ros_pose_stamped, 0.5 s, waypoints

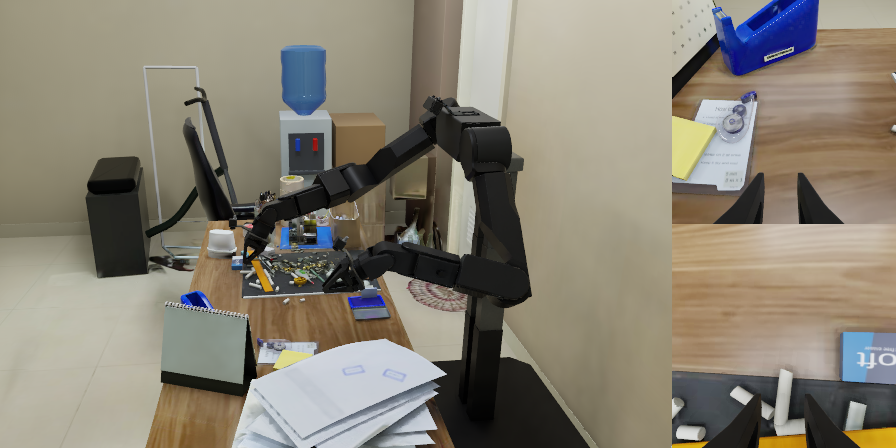R 666 -67 52, 48 17 -86, 6 -99 -16, 25. L 434 326 135, 86 -3 -50, -3 -100 1, 19. Camera 533 1733 824, -8 -94 -34, -100 9 0
right_pose: {position: {x: 0.6660, y: -0.0668, z: 0.0524}, orientation: {x: -0.965, y: -0.011, z: -0.248, w: 0.085}}
right_gripper: {position: 0.0254}
left_pose: {position: {x: 0.4340, y: 0.3261, z: 0.1354}, orientation: {x: 0.866, y: -0.010, z: 0.499, w: 0.011}}
left_gripper: {position: 0.0194}

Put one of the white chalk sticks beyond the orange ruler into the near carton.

right_pose: {position: {x: 0.6680, y: -0.0608, z: 0.0155}, orientation: {x: -0.964, y: -0.006, z: -0.249, w: 0.089}}
right_gripper: {position: 0.0265}
left_pose: {position: {x: 0.4341, y: 0.3261, z: 0.1354}, orientation: {x: 0.867, y: -0.010, z: 0.498, w: 0.011}}
left_gripper: {position: 0.0199}
